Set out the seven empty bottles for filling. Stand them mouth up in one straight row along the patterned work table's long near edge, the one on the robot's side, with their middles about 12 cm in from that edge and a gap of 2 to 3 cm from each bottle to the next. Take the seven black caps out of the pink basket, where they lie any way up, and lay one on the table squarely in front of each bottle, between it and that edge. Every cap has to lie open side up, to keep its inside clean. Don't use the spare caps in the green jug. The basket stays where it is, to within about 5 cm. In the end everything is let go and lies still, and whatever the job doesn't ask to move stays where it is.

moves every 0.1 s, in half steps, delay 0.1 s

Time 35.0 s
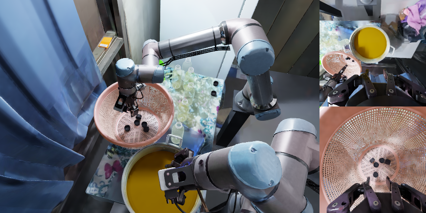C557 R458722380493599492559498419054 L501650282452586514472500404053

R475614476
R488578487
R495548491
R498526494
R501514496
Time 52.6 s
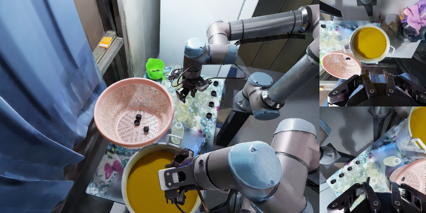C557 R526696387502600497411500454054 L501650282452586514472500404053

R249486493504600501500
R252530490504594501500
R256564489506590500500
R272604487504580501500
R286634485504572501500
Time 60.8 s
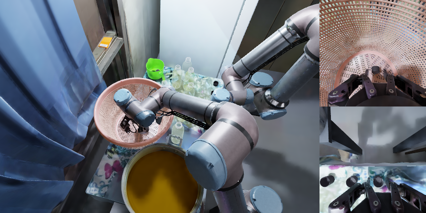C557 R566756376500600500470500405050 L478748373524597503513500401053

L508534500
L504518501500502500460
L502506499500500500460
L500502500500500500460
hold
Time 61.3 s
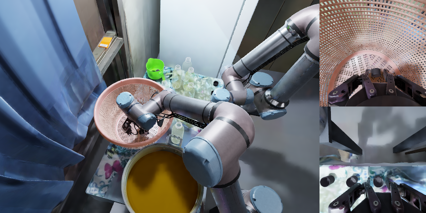C557 R566755376500600500470500405050 L479752373524597503512500401043

L500500500500500500460
L500500500500500500469
L500500500500500500469
R498480501 L496478499500500500469
R498460501 L491456498
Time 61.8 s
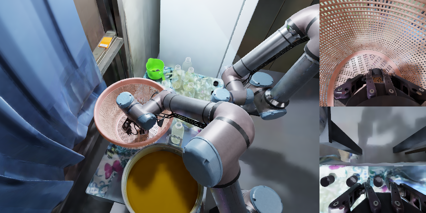C557 R566755376500600500470500405050 L479752373524597503512500401032

R489414511492494494500 L490400501503488497490
R481374522483488490500 L487348506509476493490
R462338542469480486500 L510310514517448487490
R448314560457474481500 L533290522526424482490
R434308576445468480500 L558290523533404478490
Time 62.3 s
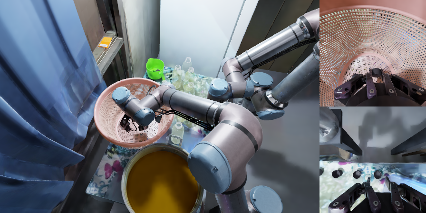C557 R563739379505600492475493403050 L479734374527596510525503403032

R424306585436466480500 L577296522537394475490
R414314594426464481500 L587308513540388472490
R405320599420464483500 L591316506543386469490
R396328606415464484500 L593322499545386469490
R389332610409466488500 L594326495548386470490
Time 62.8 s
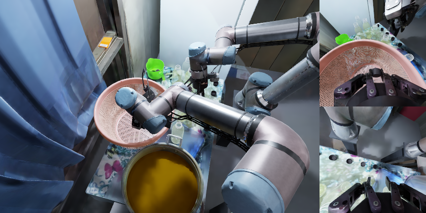C557 R550711392521589460491462408050 L491705377523587544574513434032

R380334612404468491500 L596324494550388470490
R370334615398470493500 L601322497550390472490
R361334611398474497500 L605324519552394471490
R351334606398478497500 L608328538551398473490
R346340572404484500500 L595362571545412477490
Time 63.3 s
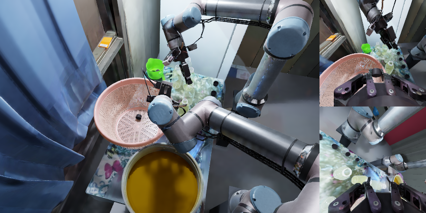C557 R533688407533563430500425434050 L503682377503573569598511484032

R340346538411488502500 L581394598540426481490
R366376489426492502500 L553436595534444487490
R394404448438494503500 L532470585524460489490
R436442435455496502500 L517488560517476493490
R469470432469498502500 L508496537510486497490
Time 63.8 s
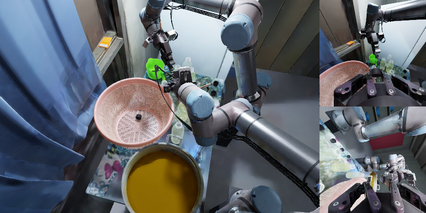C557 R513667411539528412504404472050 L514668390481559578598502522032

R488486449482498501500 L503500520506492498490
R497496468490500501500 L501500510
R499500482
R500502492
R499502496
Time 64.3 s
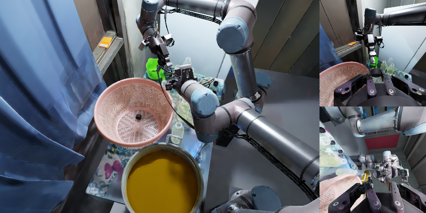C557 R510664403539519410505402482050 L515668393478557579596500526032

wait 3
R510506485
R521508471
R533514445
R540516427
R538514427
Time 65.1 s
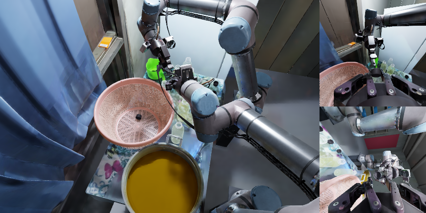C557 R512666399539518410505402482050 L515668393478557579596500527032

R532514435
R523508454
R515506471
R508502485500500500460
R503500495500500500460
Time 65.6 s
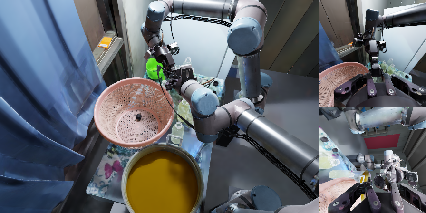C557 R516667391539518410505402482050 L515668393478557579596500527032

R502500499500500500460
hold
R500500500500500500464
R500500500500500500468
R500500500502500499468
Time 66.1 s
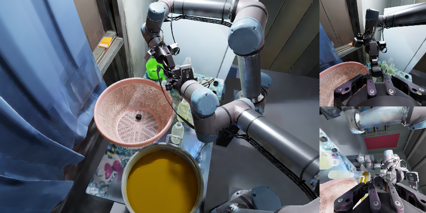C557 R516667391539518410505402482032 L515668393478557579596500527032

R500500500502500499468 L499498498500500500521
L499498498500500500521
L501496498500500500521
L501496498500500500521
R494498522 L505486480500500500520
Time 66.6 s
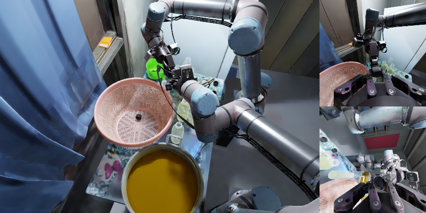C557 R516667391539518410504402482032 L515667393478557579596500527047

R488496541 L508478462500500500505
R522532548504504507490 L513470411491514511500
R557570548508510514490 L515468367483528521500
R600612524521522531490 L513472330470548535500
R631642499533534545490 L511480308461562548500
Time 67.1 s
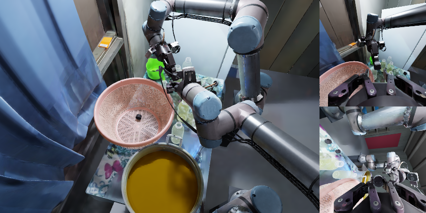C557 R519672397536522409508403479032 L516663382480559578598507520052

R643662471550542554490 L506486305453574557500
R646672449562546560490 L503486308449580562500
R641678432578542555490 L497484318445584563500
R631680420587538551490 L491484326443586564500
R618678411598530537490 L485480334441586564500
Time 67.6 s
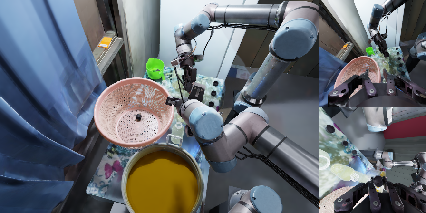C557 R539693392510552415525416452032 L516662356488572568592534481052

R608674404603522525490 L480478339441586564500
R590664398602516509490 L476476345439584565500
R576654392601510499490 L472476346439584565500
R558642386596508488490 L470474346437582565500
R543632380592504481490 L465474346437582565500
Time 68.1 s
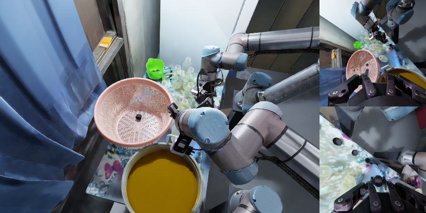C557 R556722375498591458525460412032 L512658330485587546554546429052

R528632378585502476490 L462472342435582566500
R516634377579500472490 L459472339435582566500
R508638400560498477490 L457472331435578566500
R504644424545498483490 L456470327435576566500
R503626451528498490490 L458472333441566558500
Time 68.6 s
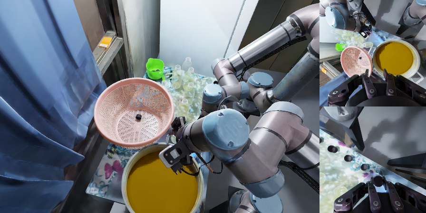C557 R559742358511599496521494403032 L506654306468591526503528404052

R503606472517500493490 L461476338448558552500
R502572485508500498490 L467480368459544538500
R502546493 L474486393469532529500
R503526497 L482490428480520518500
R502514499 L490496455489512511500
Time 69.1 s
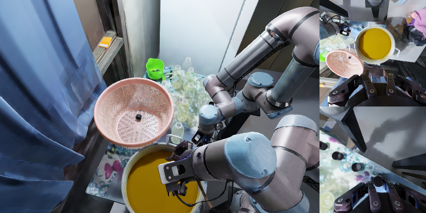C557 R559754355513599503522500402032 L502651287454587516476505403052

R502508501 L493498475493506506500
R502504501 L496500487
L498500494
hold
hold
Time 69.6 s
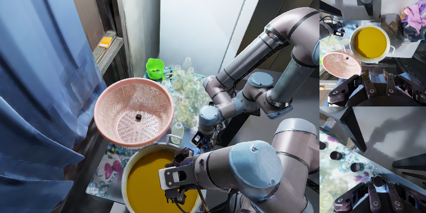C557 R559755355513599503522500402032 L501650283451586515472500404052

hold
hold
R500500500501500498518
R500500500501500498518
R498478501501500498522
R496454499500500500522
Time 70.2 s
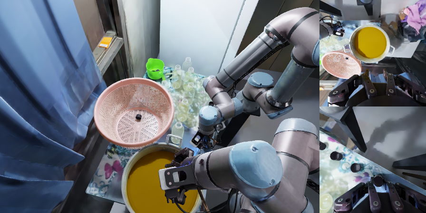C557 R560755355514599503522500402036 L501650283451586514472500404052

R491400498500500500518
R487352499500500500505
R477308506495490497500
R471276516493480496500
R452266538489464491500
